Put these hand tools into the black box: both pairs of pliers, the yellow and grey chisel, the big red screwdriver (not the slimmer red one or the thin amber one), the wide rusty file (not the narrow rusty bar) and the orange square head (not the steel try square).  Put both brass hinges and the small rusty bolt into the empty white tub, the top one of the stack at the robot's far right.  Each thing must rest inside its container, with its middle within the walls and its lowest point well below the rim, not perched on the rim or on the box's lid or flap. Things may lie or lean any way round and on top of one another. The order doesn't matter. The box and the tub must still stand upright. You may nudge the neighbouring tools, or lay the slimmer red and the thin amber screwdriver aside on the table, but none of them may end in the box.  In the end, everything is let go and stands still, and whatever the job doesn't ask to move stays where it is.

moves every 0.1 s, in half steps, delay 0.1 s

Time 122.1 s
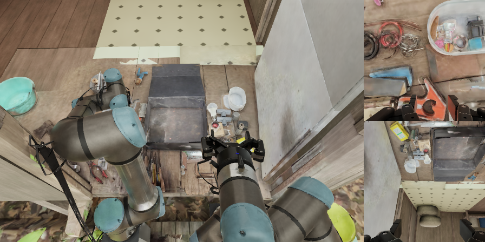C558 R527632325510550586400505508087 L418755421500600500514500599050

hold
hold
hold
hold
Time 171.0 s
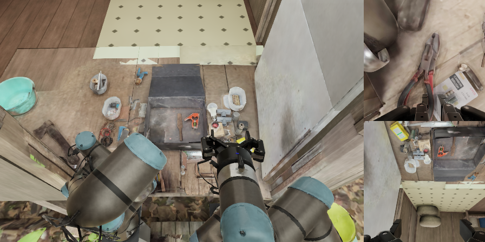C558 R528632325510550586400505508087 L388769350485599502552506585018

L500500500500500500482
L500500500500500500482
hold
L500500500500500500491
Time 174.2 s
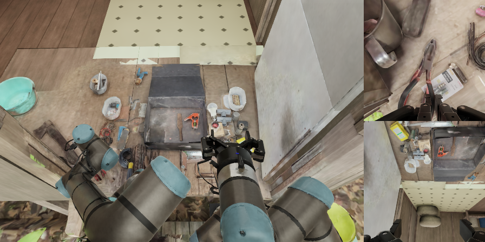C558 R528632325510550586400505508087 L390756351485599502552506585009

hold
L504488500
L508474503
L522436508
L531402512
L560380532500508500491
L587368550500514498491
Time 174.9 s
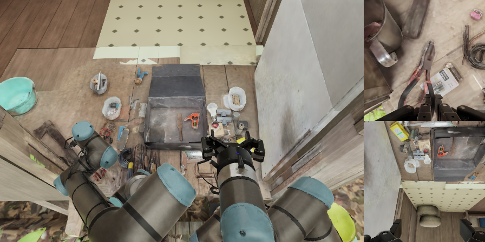C558 R528632325510550586400505508087 L392750352485599502552506585009

L617392575500526498491
L642418592500536496491
L659450606500544496491
L668472614500548494491
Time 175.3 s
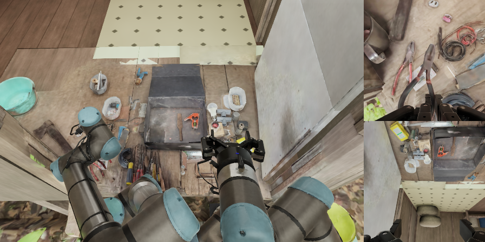C558 R528632325510550586400505508087 L406736362486599504561505579009

L674486619500552494491
L676494623500552494491
L678498625502554496491
L678500625502554496491
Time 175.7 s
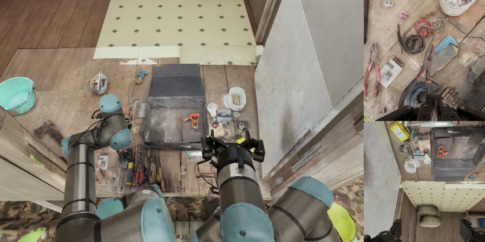C558 R528632325510550586400505508087 L424734374489599507575504566009

L678500625504554496491
L678502625504554496491
L678504625504552496491
L678508625504552496491
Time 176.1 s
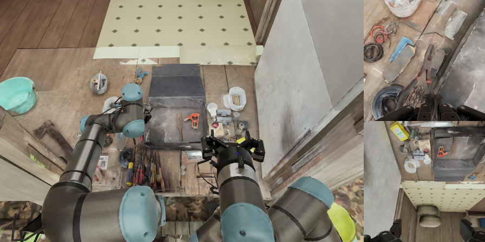C558 R528632325510550586400505508087 L445734389492599510588502548009

L654544615504546498491
L633580606504540498491
L590616581502528500491
L556638560502518500491
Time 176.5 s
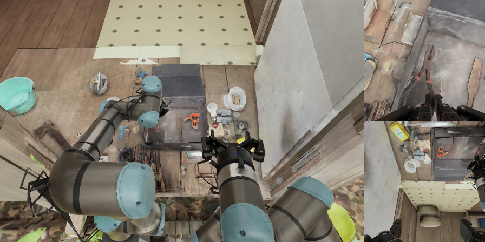C558 R528632325510550586400505508087 L463738404495599513595500530009

L529638540500510500491
L512632527
L505612516
L501594510
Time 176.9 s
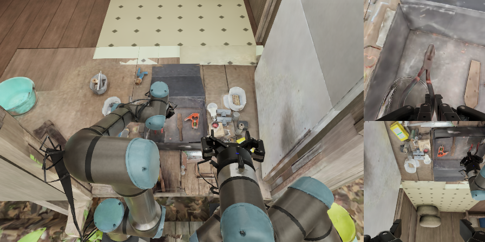C558 R528632325510550586400505508087 L468756410496599514597500524009

L500572506
L500554504
L500536502
L500522500
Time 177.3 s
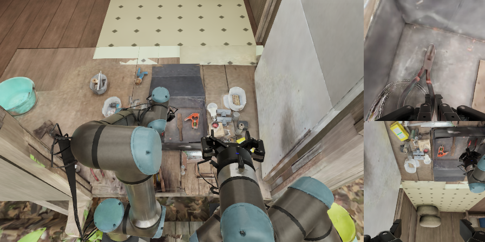C558 R528632325510550586400505508087 L468763411496599514597500524009

L500514498
L498508498
L498504498
hold
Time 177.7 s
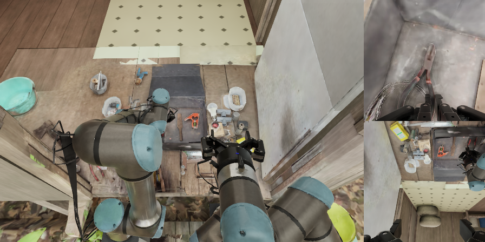C558 R528632325510550586400505508087 L468765412496599514597500524009

hold
hold
hold
L500498500500500500514
L500498500500500500513
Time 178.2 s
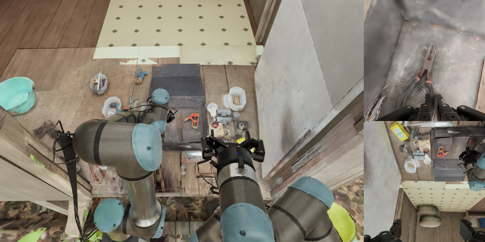C558 R528632325510550586400505508087 L468766411496599514597500524009

L502482498502500500513
L502468496502500500513
L503430490502500500508
L505396484
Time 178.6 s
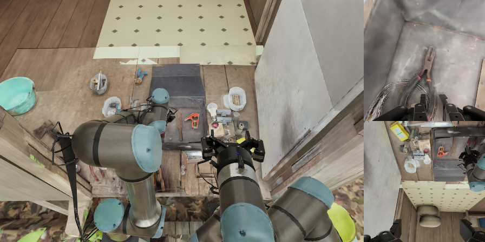C558 R528632325510550586400505508087 L468764411496599514597500524023

L486364467500496500500
L467346452500490500500
L427366425498480502500
L390394406498470502500
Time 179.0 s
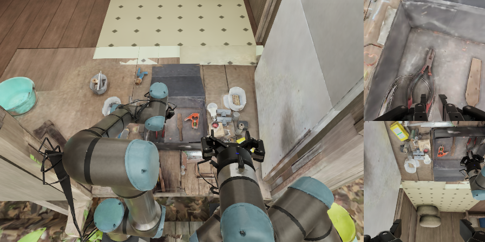C558 R528632325510550586400505508087 L467750407496599514597500525022

L362432390498462504500
L344462379498458504500
L334482376500454506500
L331494374500454506500
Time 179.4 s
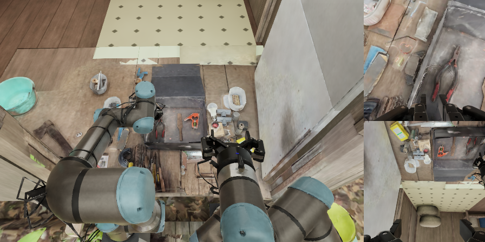C558 R528632325510550586400505508087 L449739394493599512591502541022

L329498371500452506500
L327502371500452506500
L327502371500454506500
L327504371502454506500
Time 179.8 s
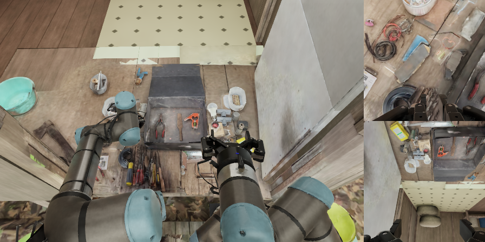C558 R528632325510550586400505508087 L428738379488599510581504558022

L327504371502454506500
L329504371501454508500
L328518375501454508500
L330532380503456508500
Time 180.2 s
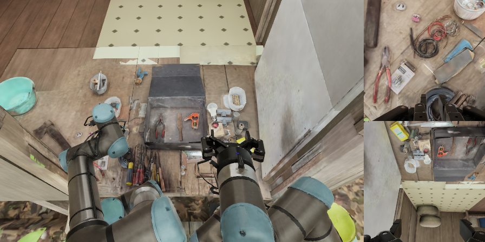C558 R528632325510550586400505508087 L410739365484598509571505571022

L356568405502464506500
L381598431502472504500
L419602460502482502500
L445596478502490502500
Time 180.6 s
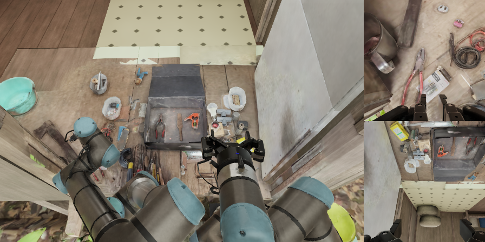C558 R528632325510550586400505508087 L392745354480598507558506581022

L469568490
L484544495
L492524497
L496512500
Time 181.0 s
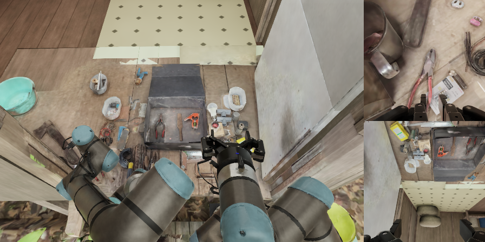C558 R528632325510550586400505508087 L387754352479598507556506583022

L498506500
hold
hold
hold
